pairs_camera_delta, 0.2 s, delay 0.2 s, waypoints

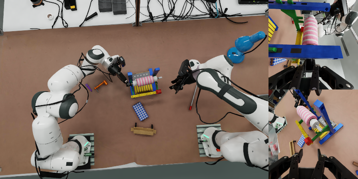R 249 -29 955, -57 30 77, 40 -72 57, 49. L -40 -35 991, 68 72 -13, -1 -17 -99, 23. Camera 1203, 0 -14 -99

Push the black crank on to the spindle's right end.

R: position x=+5 y=+0 z=+9 rotation rx=-1.2 ry=+2.5 rz=-2.2 grip=+1 | L: position x=-3 y=+8 z=+10 rotation rx=-0.3 ry=+0.2 rz=+2.0 grip=-23
